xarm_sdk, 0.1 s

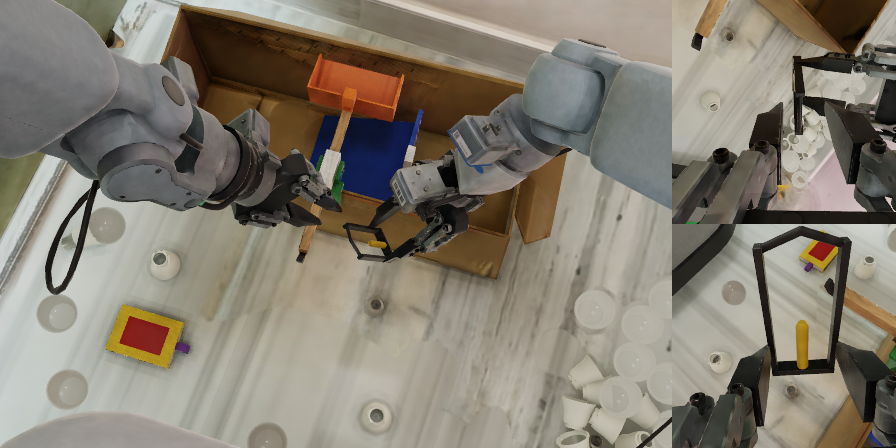R 378 12 310, -43 47 -77, 75 66 -2, 43. L 364 77 396, 18 -49 -85, 58 -65 49, 27. Camera 110 -14 1211, 29 9 -95, 30 -95 0
right.set_servo_cartesian([377.7, 11.9, 309.5, -178.6, -39.9, 130.1])
right.set_gripper_position(361)
left.set_servo_cartesian([364.1, 77.4, 395.9, 149.9, 9.7, 35.8])
left.set_gripper_position(228)

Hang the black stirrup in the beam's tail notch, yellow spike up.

right.set_servo_cartesian([378.0, 12.1, 309.8, -178.6, -40.0, 130.2])
right.set_gripper_position(251)
left.set_servo_cartesian([366.1, 72.9, 389.3, 149.2, 9.6, 35.8])
left.set_gripper_position(233)
